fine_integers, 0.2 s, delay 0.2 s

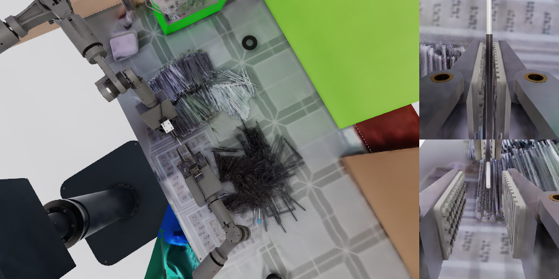R 418 -11 93, 0 91 -41, 100 0 0, 23. L 421 64 88, 0 -38 -93, -100 1 0, 5. Camera 466 -110 1049, 5 9 -99, 84 -54 -1
41826,-1065,9349,-15146,-15202,-9773,2272,42136,6442,8805,20014,-20143,3900,530

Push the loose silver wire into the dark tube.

41699,-1647,9096,-14593,-14542,-10327,2418,42144,6453,8812,20011,-20129,3902,0
